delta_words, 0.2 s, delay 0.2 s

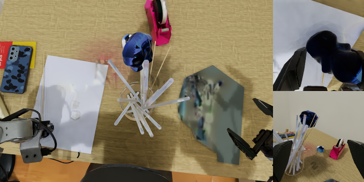R 252 432 33, -73 -10 67, 68 -7 73, 82. L -280 677 11, -12 99 3, -99 -11 -11, 56. Camera 701, 4 98 20, 100 -4 0

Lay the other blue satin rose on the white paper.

R right 0 L right 1 up 12 near 1 tipaway 0 open 1
